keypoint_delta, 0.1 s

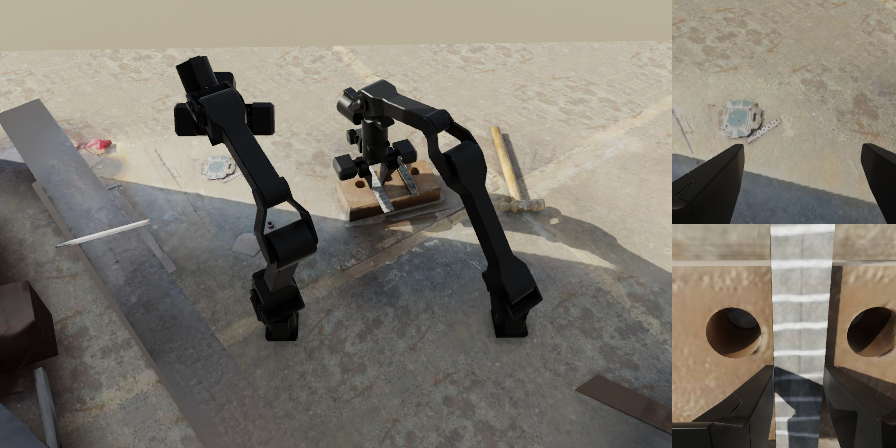R 80 1037 1044, 4 100 -3, 95 -2 31, 21. L -218 800 984, 0 66 76, 100 0 0, 58. Camera 1097, -1 75 66, 100 1 0

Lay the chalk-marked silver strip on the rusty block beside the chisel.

R499502502519499507480500493 L500500500505500500496500500
